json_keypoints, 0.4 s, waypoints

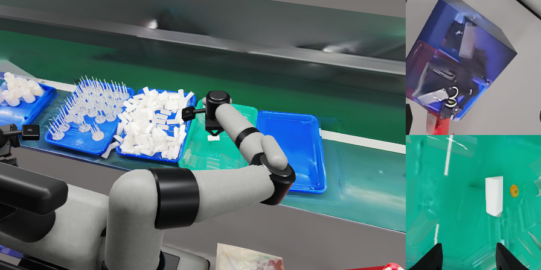R 487 -162 109, 0 0 -100, 96 27 0, 37. L 176 371 187, 0 -1 -100, -82 -57 0, 89. Camera -69 -275 932, 53 15 -83, 27 -96 0
{"right": {"points": [487.0, -161.6, 229.3, 459.7, -169.7, 109.3, 515.0, -154.4, 109.4]}, "left": {"points": [175.5, 371.6, 307.4, 130.9, 339.7, 187.6, 220.5, 401.8, 187.3]}}

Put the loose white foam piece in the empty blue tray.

{"right": {"points": [514.0, -153.3, 181.1, 486.2, -163.1, 61.2, 541.0, -144.8, 60.9]}, "left": {"points": [175.4, 371.5, 307.5, 130.8, 339.6, 187.7, 220.3, 401.8, 187.3]}}
